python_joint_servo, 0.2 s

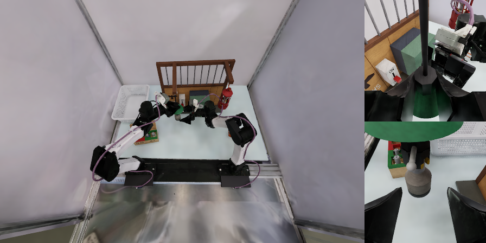R joints 28 107 52 54 -60 -3, 325 35 178, 4 100 -1, 100 -4 2, 70. L joints -27 69 46 23 29 1, 318 60 300, 58 -82 0, -82 -58 0, 29. Camera -180 7 961, 50 2 -86, 1 -100 -2
right.servo_j([0.493, 1.870, 0.903, 0.944, -1.043, -0.046])
right.gripper.move(0.070)
left.servo_j([-0.468, 1.209, 0.797, 0.399, 0.499, 0.010])
left.gripper.move(0.029)

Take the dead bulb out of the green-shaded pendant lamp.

right.servo_j([0.530, 1.895, 0.923, 0.932, -1.023, -0.042])
left.gripper.move(0.000)
